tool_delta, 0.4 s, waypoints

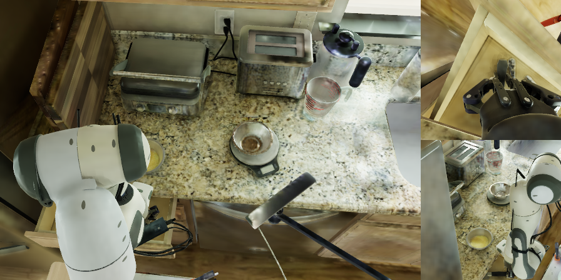R -245 1170 356, 0 100 6, -88 3 -47, 27. Camera 1040, -1 86 51, 100 1 0

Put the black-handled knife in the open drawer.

R501499501501499501514
